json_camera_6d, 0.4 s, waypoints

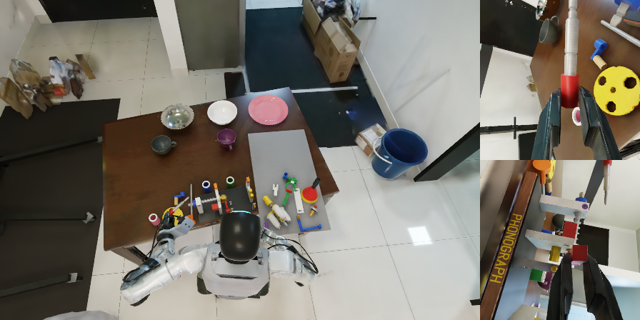R -34 250 1167, -88 -35 32, -14 -45 -88, 12. L -285 222 1134, -11 -61 78, 48 66 58, 17. Camera 1235, 0 -51 -86
{"right": {"position": [-0.034, 0.250, 1.167], "rotation": [-0.455, 0.819, -0.350, -0.142, -0.455, -0.879], "gripper": 0.012}, "left": {"position": [-0.285, 0.222, 1.134], "rotation": [0.871, -0.438, -0.224, 0.480, 0.657, 0.581], "gripper": 0.017}}

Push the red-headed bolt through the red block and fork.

{"right": {"position": [-0.048, 0.257, 1.188], "rotation": [-0.455, 0.767, -0.453, -0.007, -0.511, -0.859], "gripper": 0.001}, "left": {"position": [-0.255, 0.238, 1.172], "rotation": [0.988, 0.035, -0.152, 0.088, 0.676, 0.732], "gripper": 0.004}}
